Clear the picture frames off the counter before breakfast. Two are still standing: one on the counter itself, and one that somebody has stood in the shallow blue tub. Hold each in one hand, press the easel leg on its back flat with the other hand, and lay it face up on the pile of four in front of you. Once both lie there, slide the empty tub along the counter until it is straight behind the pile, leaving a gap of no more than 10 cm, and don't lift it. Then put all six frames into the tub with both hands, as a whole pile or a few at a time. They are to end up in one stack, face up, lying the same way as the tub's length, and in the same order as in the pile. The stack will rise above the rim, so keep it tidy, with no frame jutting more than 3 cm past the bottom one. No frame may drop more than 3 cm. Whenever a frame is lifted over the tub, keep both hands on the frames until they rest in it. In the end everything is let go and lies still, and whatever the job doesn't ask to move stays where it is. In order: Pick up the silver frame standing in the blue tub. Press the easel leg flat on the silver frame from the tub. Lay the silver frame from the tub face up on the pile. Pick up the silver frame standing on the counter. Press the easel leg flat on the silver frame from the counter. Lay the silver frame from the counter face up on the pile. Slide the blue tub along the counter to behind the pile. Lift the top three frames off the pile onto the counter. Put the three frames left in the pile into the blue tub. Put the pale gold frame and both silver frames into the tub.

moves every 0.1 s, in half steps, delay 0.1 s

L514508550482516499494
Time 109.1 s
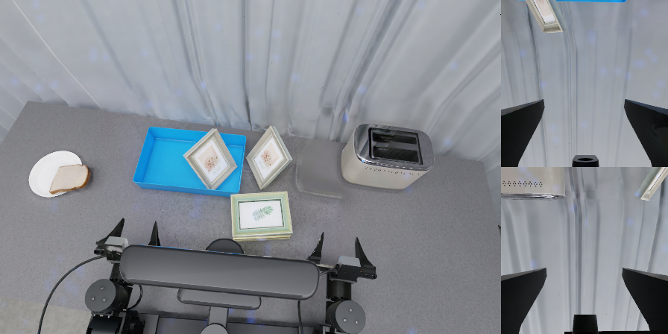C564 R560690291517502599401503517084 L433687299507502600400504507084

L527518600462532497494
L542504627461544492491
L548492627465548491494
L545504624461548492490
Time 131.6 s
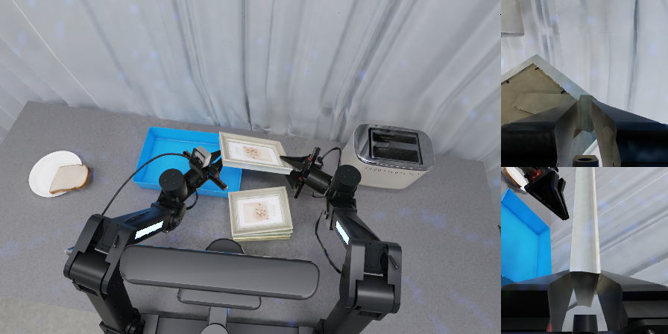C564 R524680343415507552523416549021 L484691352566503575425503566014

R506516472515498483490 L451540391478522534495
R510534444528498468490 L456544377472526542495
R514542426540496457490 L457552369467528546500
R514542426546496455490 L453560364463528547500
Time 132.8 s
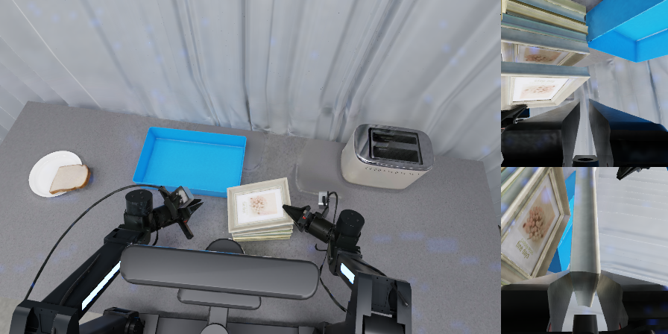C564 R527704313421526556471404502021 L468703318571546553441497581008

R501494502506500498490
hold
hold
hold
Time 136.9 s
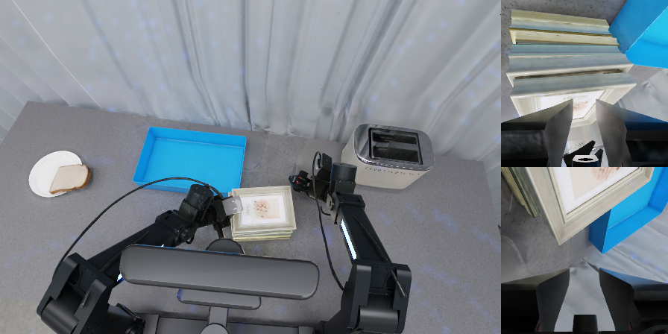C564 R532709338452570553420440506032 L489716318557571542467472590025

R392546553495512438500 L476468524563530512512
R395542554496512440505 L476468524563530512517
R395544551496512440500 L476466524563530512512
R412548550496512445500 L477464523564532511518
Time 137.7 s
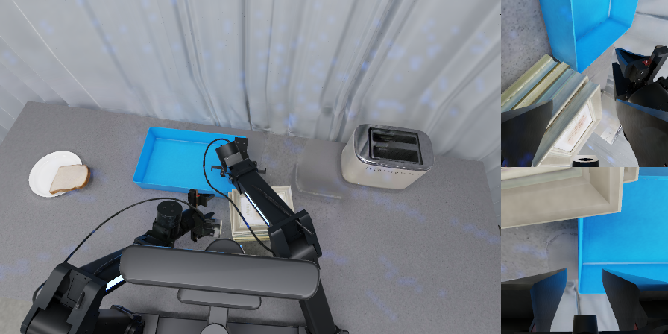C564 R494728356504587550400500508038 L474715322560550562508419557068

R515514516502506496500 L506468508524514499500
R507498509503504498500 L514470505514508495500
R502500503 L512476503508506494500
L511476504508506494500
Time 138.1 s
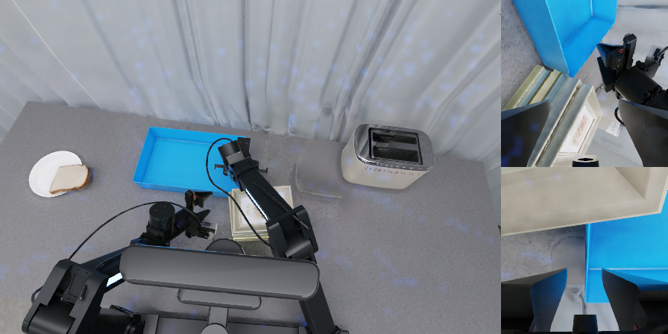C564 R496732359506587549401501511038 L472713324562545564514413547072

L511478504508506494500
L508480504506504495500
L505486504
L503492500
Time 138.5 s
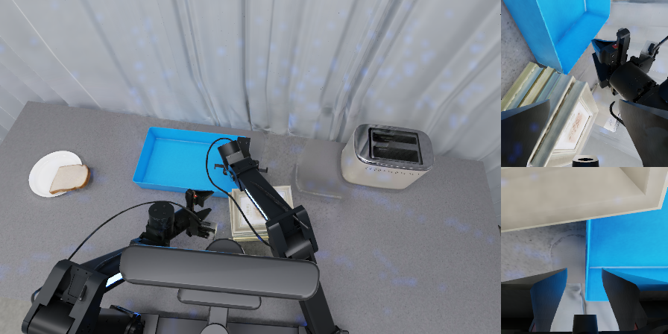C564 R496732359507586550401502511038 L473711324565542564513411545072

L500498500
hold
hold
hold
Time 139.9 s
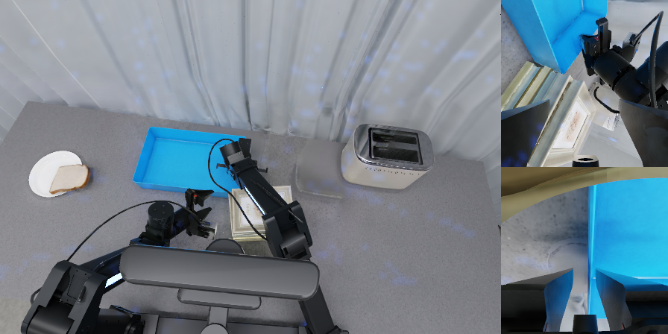C564 R497740364508586550401502513015 L474711324565541564512411544072

R502496503
R501496502
R501496502
R518498507500496497496
R535500513
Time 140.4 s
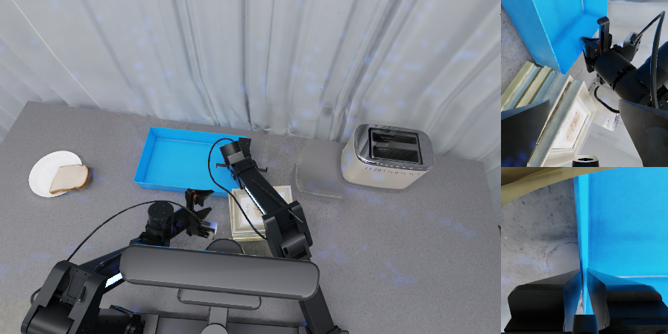C564 R496740364507586550401501512005 L474711324565541564512411544072

R556502517500494497496
R570502519500494497496
R587502521501494494496
R596502519499494493497
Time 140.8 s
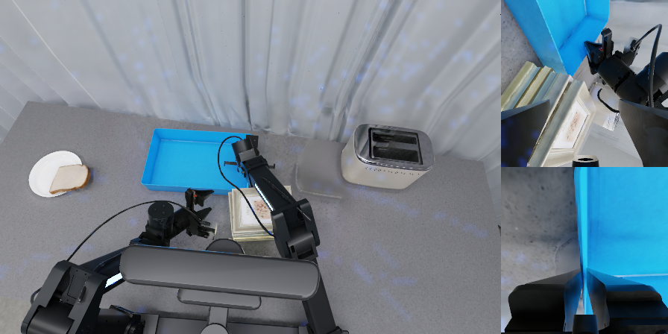C564 R504740367503586550400499508004 L474711324565541564512411544072

R601502516499494493497
R604502511499496493497
R606502506499496493497
R606502504499496493497
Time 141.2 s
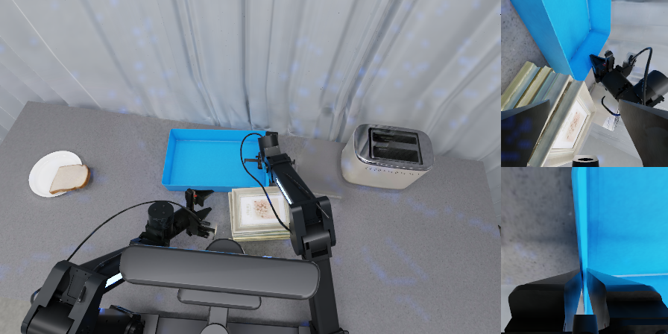C564 R521740370501586550400499504004 L474711324565541564512411544072

R607502501501496494497
R606502496501498494497
R599502494499500493497
R594502493499500493497
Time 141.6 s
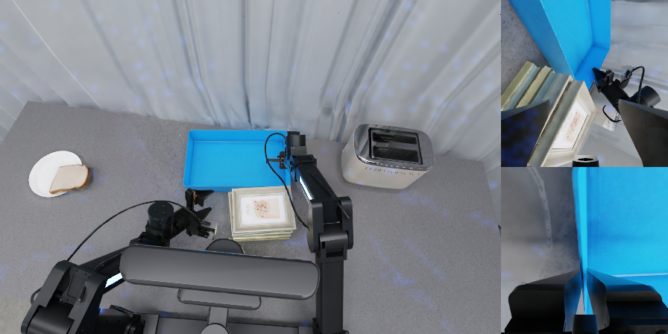C564 R540740370500586551400499502004 L474711324565541564512411544072

R585502492499500493497
R578502493
R566502494
R558502493
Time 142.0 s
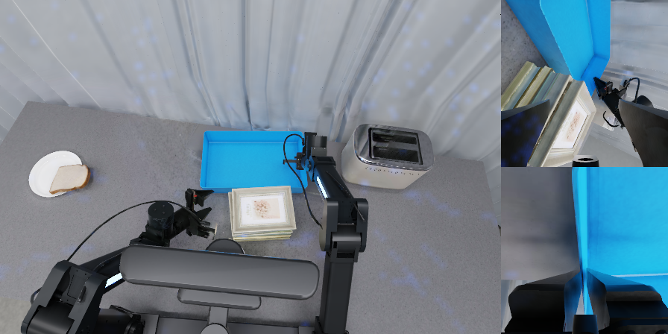C564 R554740370500586551400499502004 L474711324565541564512411544072

R536502495
R519502495
R512502496
R510502497
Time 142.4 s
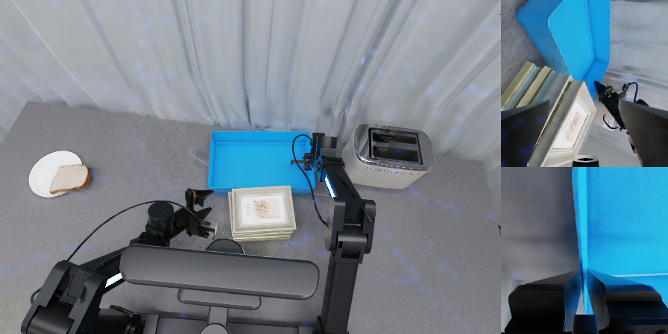C564 R559740369500586551400499502004 L474711324565541564512411544072

R510502497
R510502497
R510502497
R510502497
R509502498
R509502498
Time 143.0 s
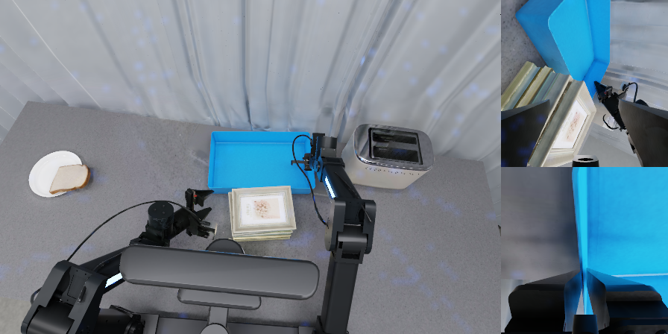C564 R559740369501586551400499502004 L474711324565541564512411544072

R509502498
R507502499
R504502499
hold
hold
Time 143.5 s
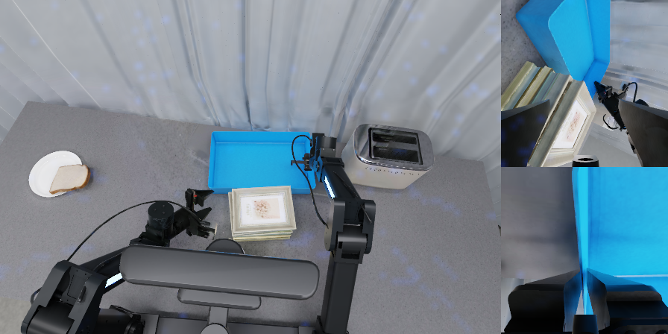C564 R559740369502586551400501502005 L474711324565541564512411544072

hold
hold
R500502500500500500532
R500502500500500500532
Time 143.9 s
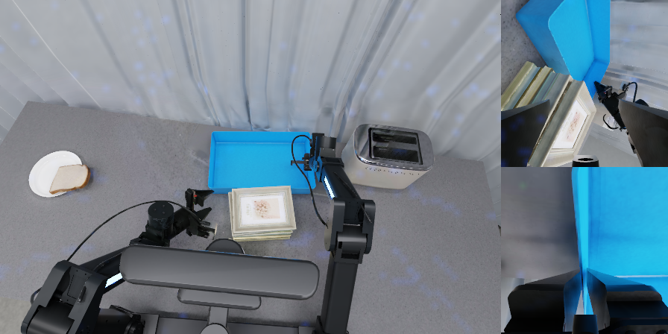C564 R560740369504586551400504502009 L474711324565541564512411544072

R486450468502496509523 L507508499
R474400437504492515505 L513514500
R462394431523460497507 L514518502
R454424440541428481506 L514516505
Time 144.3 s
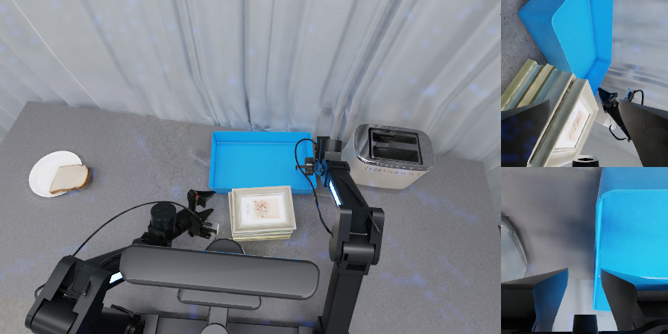C564 R563731360508586551400509501037 L475713324566541563513411544072

R448468446548408471510 L514518505
R449468456553400467507 L514516505
R448460462559398465510 L514516505
R444458460559396465506 L514516505
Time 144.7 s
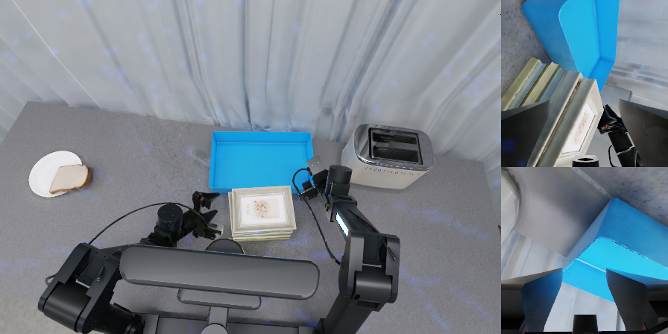C564 R561728346494572569416534458049 L478716324566541563513411545072

R442460454559394465509 L514516505
R441460450559394465507 L514516505
R440460442557394463510 L512514506
R441462437557394463507 L512516506
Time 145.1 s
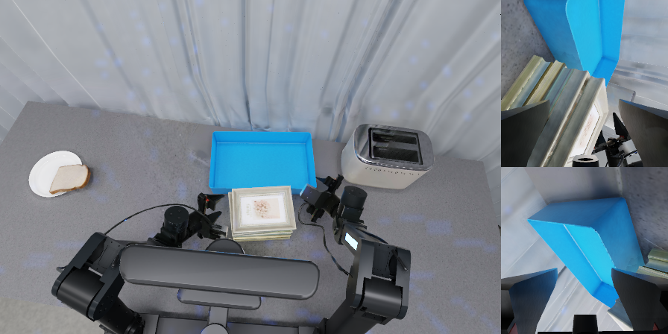C564 R559725339466554577463567436061 L481720324566541563513411545072

R436476433553396467509 L514516505
R431490430550400469506 L514516505
R425516449532432486500 L514516505
R424538467517462499500 L512516503
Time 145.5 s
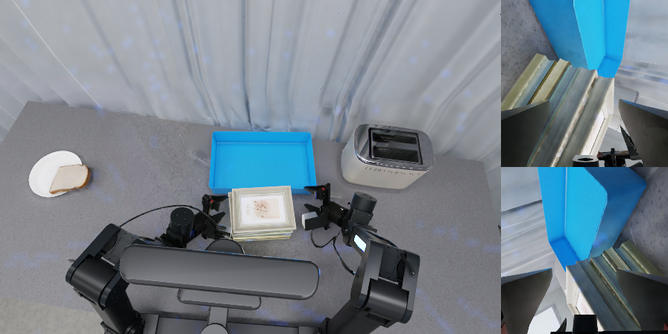C564 R552724331438547563517586452071 L484723324566541563513411545072

R442522484507482509500 L507510502
R471494495506490511500 L502502503
R483480498504494512500
R482482493500494513500
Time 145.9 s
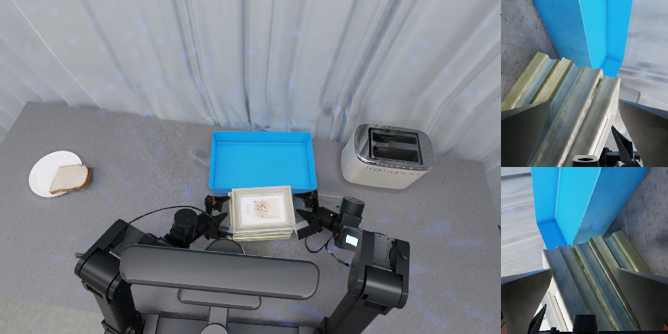C564 R546729330434546559524588459071 L485725325566541563512411544072

R482484493500494513500
R481484492497494512500
R484484492499494511500
R488490494499496508500
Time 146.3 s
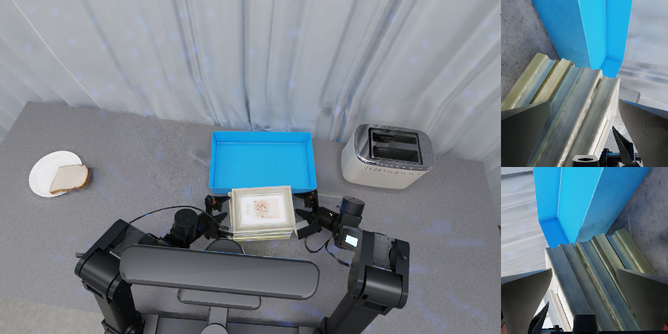C564 R545728329432544559522588459071 L485725325565541564512411544072

R493494498
R497496500
hold
hold
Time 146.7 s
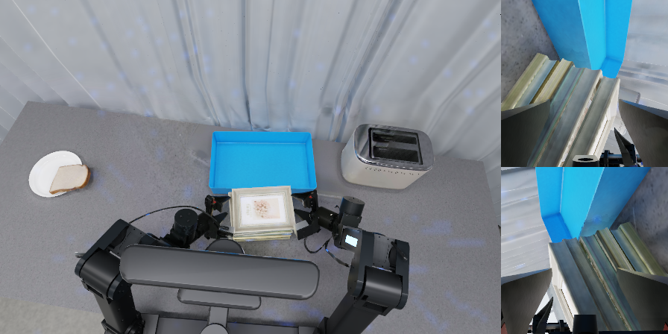C564 R544727329430543558520589459071 L485725325565541564512411544072

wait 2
R488502501492500499500 L510502503493500501500
R477504503484500499500 L522504506484500499500
R455498491476490508500 L544490494480512490500
R443488478473482518500 L558476483479522483500
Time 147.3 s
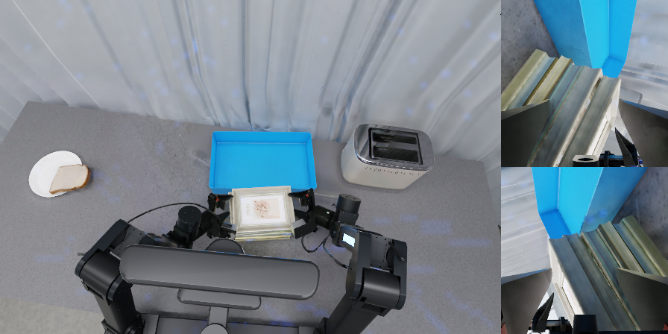C564 R541727329429545554520587454071 L488725326565544562512413549072

R434480467475478527500 L568464473483530478500
R421472457481472535500 L579454462489540473500
R421472457484472535500 L578454460492540471500
R424472460484474535500 L578454460492540471500
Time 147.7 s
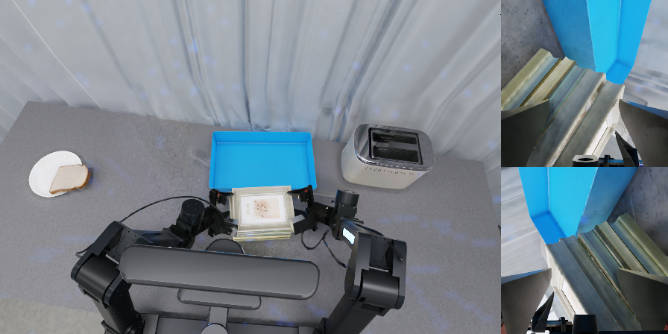C564 R540728330430550551520582447072 L488726327564550559512418556072

R422456462485472537500 L579436462494540469500
R421442463487472538500 L583420464497540467500
R412426464491470537500 L573406461500538467500
R407416465495470536500 L566392461503538465500
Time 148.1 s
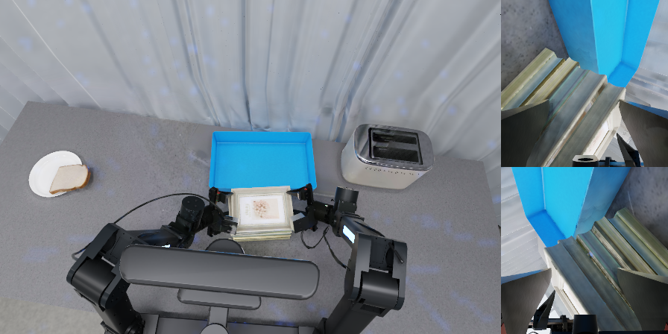C564 R540726330429552548520579443072 L487725327563553557512421561073

R379420465495464536500 L538394461506534465500
R355428463491460535500 L515404458506532465500
R325444460490456533500 L484420457506530468500
R311454459490454530500 L469430456507528467500
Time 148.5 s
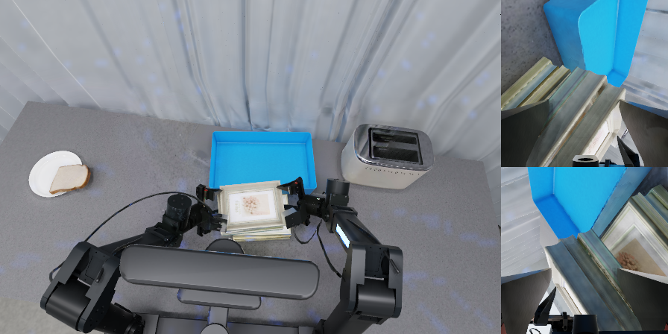C564 R529719331426551543523580445072 L477719326559554560507422562073

R304462459492454529500 L461438457510528467500
R304464459491454527500 L464440457510530467500
R306464458491454527500 L465440458512530466500
R306464455491454525500 L467442460512530466500
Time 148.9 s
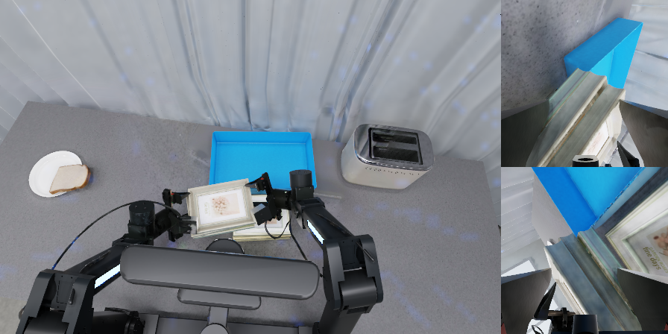C564 R504718333420551532530580447072 L452719323551554567500423563073

R305464451491452525500 L469444460513530465500
R306462448492452522500 L471446462513530465500
R305462441492452522500 L473448462515530463500
R304464436492452522500 L473448465515530461500
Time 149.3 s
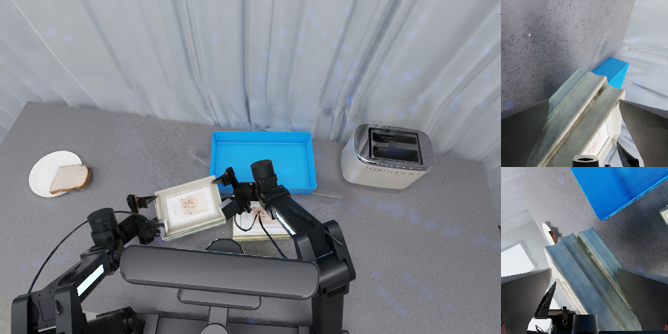C564 R478717335417551522536580451072 L428718320542554573492423563073

R317472434490454523500 L486454473517530459500
R332480430489456521500 L502462476518530458500
R364502428489460519500 L533482480520532457500
R385518427490462520500 L552498485523534457500
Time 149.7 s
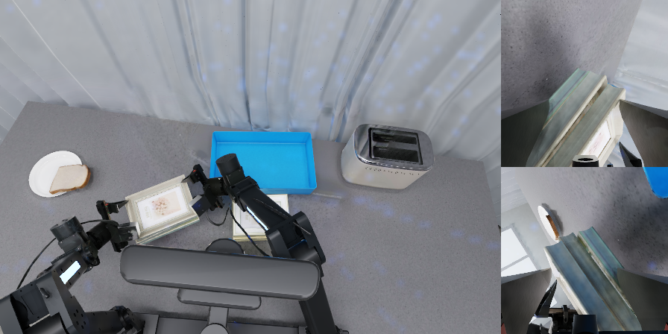C564 R456719337415551513540580455072 L408721317535556575487423563073

R413536426490466520500 L577514491523536457500
R425544426492468522500 L588520496525536458500
R430536425493470521500 L590512499525536458500
R431532424493470521500 L591502500525538458500
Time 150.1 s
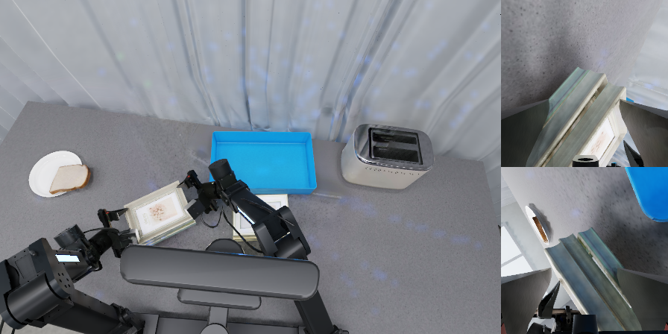C564 R452732337415551511542579455072 L405735315534556575486424563073

R433516423492470522500 L591484500524538456500
R434504422492470522500 L593474499523536457500
R445502432491474515500 L584470498521532461500
R454508437490478510500 L575478493512526466500
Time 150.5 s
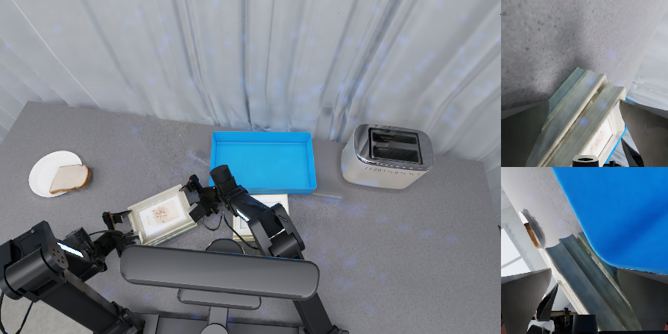C564 R452741338415552513542579455072 L404742316535554577488421561073

R450496435490476513500 L574476488509526465500
R447482438492474516500 L576476487506526465500
R447480438492474516500 L574476488507526467500
R445480436492474516500 L574476488507526467500
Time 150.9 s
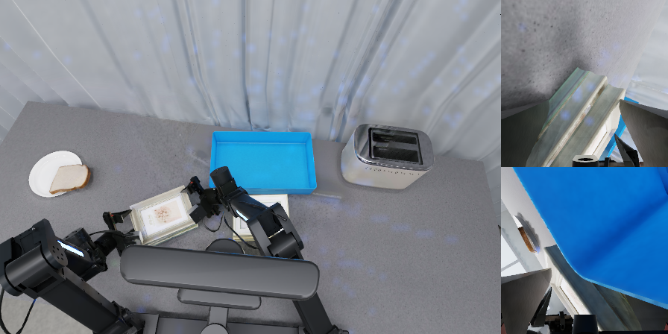C564 R452744338416553513543578454072 L405742317536552577488420559073

R445480436492474516500 L575476485507526467500
R445480436492474516500 L575476485507526467500
R445480436492474516500 L573476487507526467500
R445480436492474516500 L575476485507526467500
R465488461497488510500 L551482491503522475500
R483496485502504503500 L528490496501518484500
R499500498508508501500 L514494492504512492500
R513504513513510500500 L499500486506504501500
R518484514510506500500 L495478486506502501500
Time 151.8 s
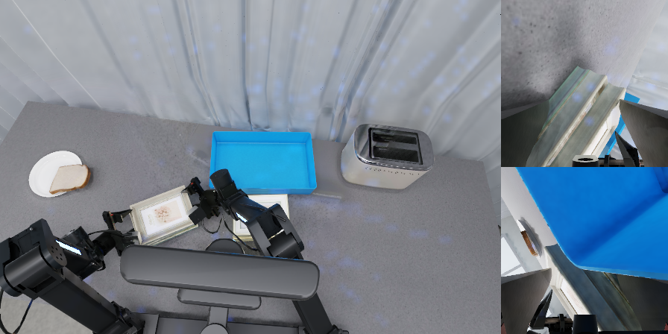C564 R453744338417553518541579455072 L405742316540552576489421560073

R521462517506504498500 L490458490
R523414520 L489416489
R527390515 L492388486
R565404505503510498500 L542402493498508497500
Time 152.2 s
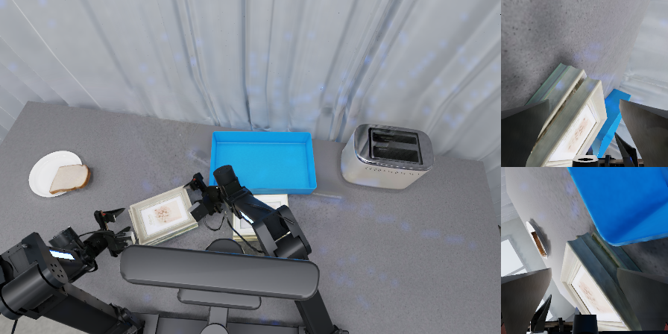C564 R456733340417553521540580456072 L401731316538551578492418557073

R606434496505518496500 L592436497495510496500
R654478490504528492500 L639474506494512499500
R679498493508534491500 L654490520496510505500
R689502493513536490500 L664498525498508507500
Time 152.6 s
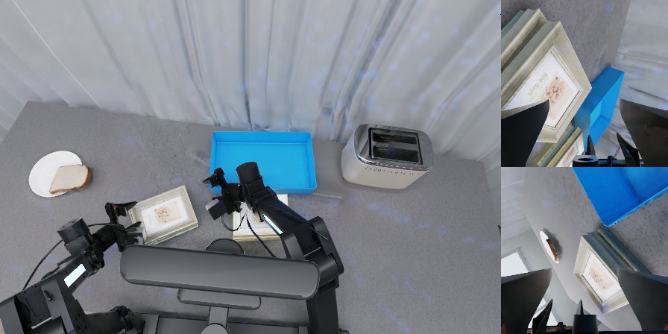C564 R478721337422554531536580451072 L420719316544552573498419559073

R689500493514536489500 L660494531502504509500
R685496491514536489500 L662494529503504508500
R685498488511536489500 L663494531505504506500
R681500486511534489500 L661494532505504506500
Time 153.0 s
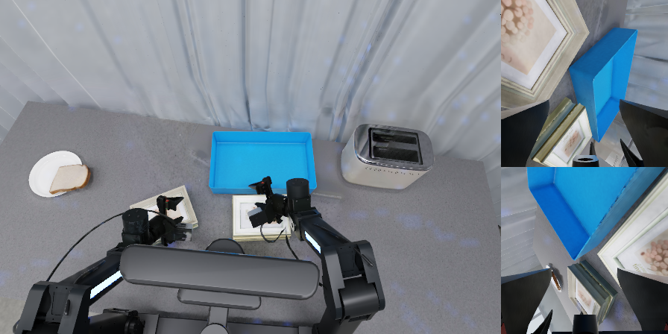C564 R515721333435556551528580447072 L454719321547555569509419558073

R677502484511532489500 L660494531505504506500
R623530486508522491500 L618526522504502505500
R572556492505512494500 L577556514
R522584496 L533584507
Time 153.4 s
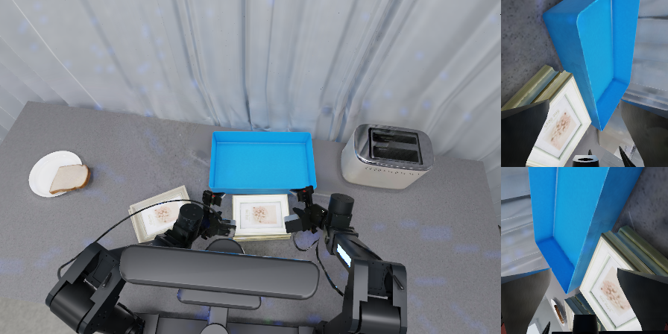C564 R544725329450557565521581445072 L482723325549555568515418556073

R502594503 L519588508
R494578505506498498500 L512572506
R496558508508500497500 L509552505
R501528507506502498500 L509520508
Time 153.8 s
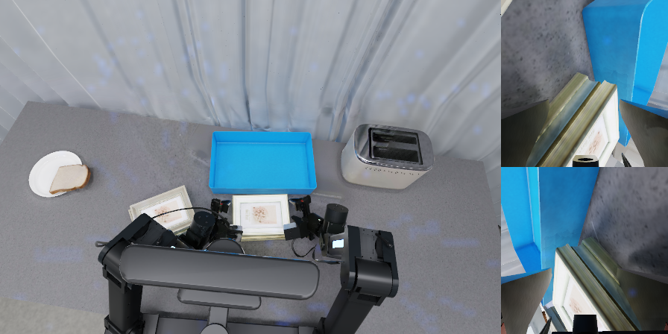C564 R544741328450557565522581445072 L485740325547557568515419557073

R501510504 L504504505
R504500505 L502496503
R504502502
R504504502
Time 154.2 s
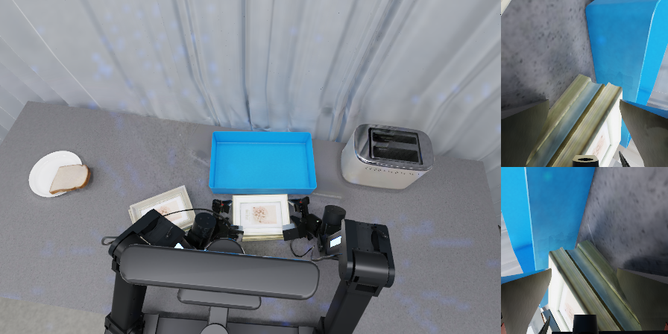C564 R544743328450556566521582447072 L486742326547555569514418555073

R504504502
R503504500
hold
hold
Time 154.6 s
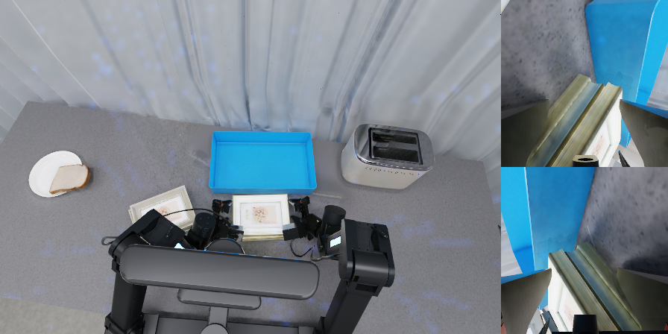C564 R544743329451556566522582447072 L486741326547555569514418555073

hold
R490502500497500500500 L511500501498502501500
R477502500494500499500 L522502503496502501500
R449496489486488511500 L552488495488512491500
R427486478480476523500 L573474487483524478500
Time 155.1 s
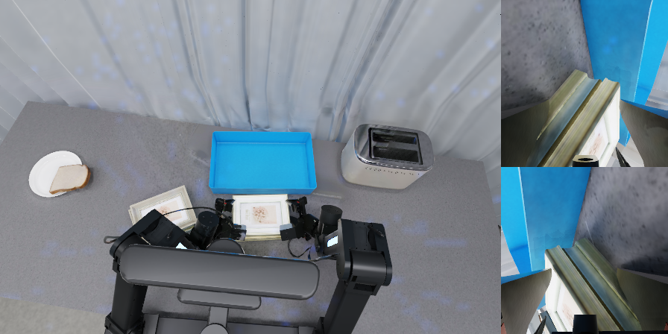C564 R542744328451558565522580444072 L488741327548555568514419556073

R417478468482470532500 L587462478485532471500
R401470457485462539500 L604450468489540463500
R403470459487464538500 L603450466491540462500
R404470458487464538500 L601450467491540462500
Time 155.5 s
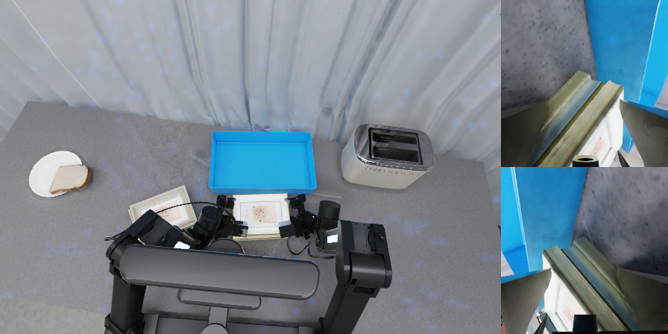C564 R541744329451562561522576439073 L489742328546561565515423562073

R402458462488464540500 L604434471494540459500
R402444465491464540500 L608420472495542458500
R402424465493464540500 L606400471497542457500
R404408468498464540500 L608380472500540454500
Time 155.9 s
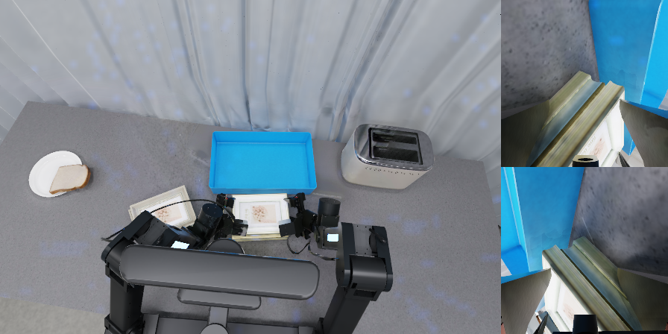C564 R541743328450565557522573436073 L488741328545564562515426565073

R407392468498466540500 L608362472503540455500
R406384467498466540500 L608356470501540456500
R407382468498466540500 L608356472501542456500
R407386471498466540500 L608358472501542456500
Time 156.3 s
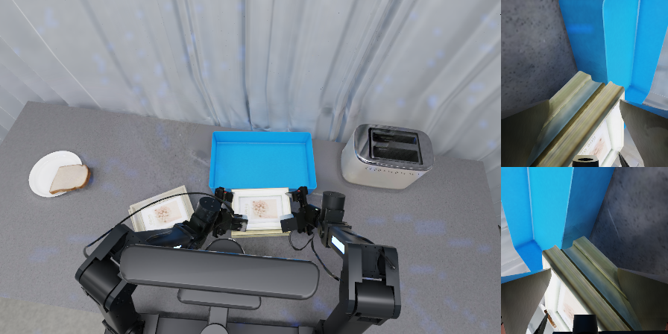C564 R541730329450565558522574436073 L488728329545564562514426565073

R404400491496466541500 L609372491500542457500
R405412511496466541500 L610384508500544457500
R402430540498466540500 L615406538501548459500
R398446558497466538500 L620422557502550460500
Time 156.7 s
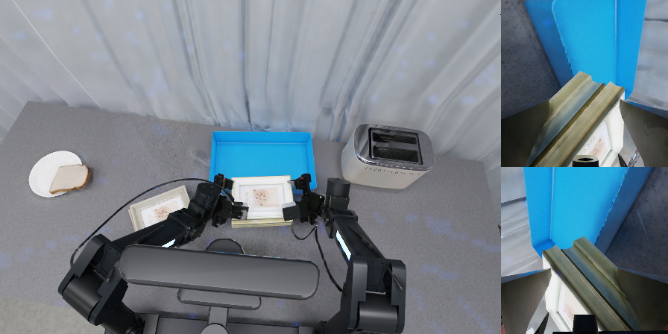C564 R541718336450564558522574437073 L488717336545564563513426566073

R395456571497466538500 L623432567502552460500
R391456574497466538500 L625434567502552460500
R386456575497464538500 L629438565501552459500
R382458576497464538500 L632440560501554459500
